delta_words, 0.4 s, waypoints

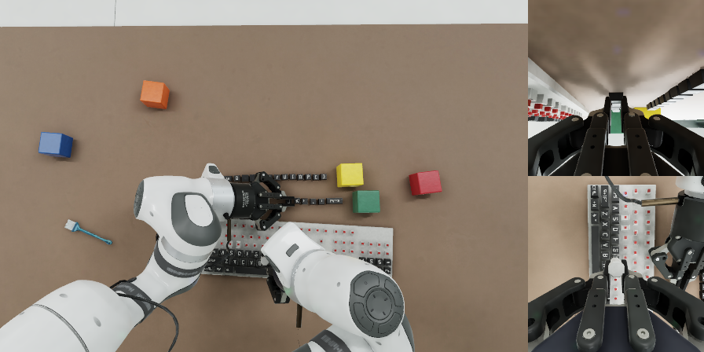R 5 740 -87, -35 94 2, 6 0 100, 15. L 52 849 34, 82 57 1, -1 0 100, 13. Camera 867, 0 99 11, 100 0 0

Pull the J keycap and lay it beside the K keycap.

R right 1 down 5 near 1 close 15 L left 11 up 24 near 6 tipaway 0 open 15
